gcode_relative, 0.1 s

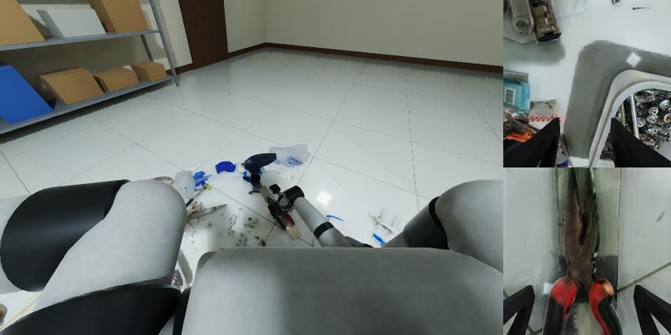R 480 -75 25, 27 14 -95, 47 -88 1, 82. L 272 426 132, 1 -6 -100, -62 -79 4, 41. Base. Camera 64 60 759, 70 0 -71, 1 -100 0

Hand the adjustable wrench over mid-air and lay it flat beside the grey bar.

T1 G91 G1 X0.3 Y0.2 Z0.1 A0.0 B0.0 C0.0 S83.0
T2 G91 G1 X14.6 Y-3.4 Z0.3 A0.0 B-0.4 C0.3 S42.2
